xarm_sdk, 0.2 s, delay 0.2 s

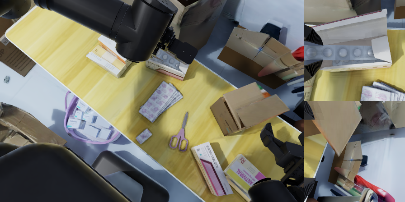R 477 -326 135, 77 24 -59, 29 -96 0, 94. L 501 159 116, 27 18 -95, -96 -1 -28, 27. Camera 177 -41 756, 23 15 -96, 54 -84 0
right.set_servo_cartesian([477.4, -326.1, 135.2, 179.8, -54.1, 17.1])
right.set_gripper_position(850)
left.set_servo_cartesian([501.0, 158.6, 115.7, -163.5, 9.7, -86.3])
left.set_gripper_position(240)

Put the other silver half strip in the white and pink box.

left.set_servo_cartesian([502.5, 144.4, 84.8, -163.5, 5.6, -86.2])
left.set_gripper_position(148)
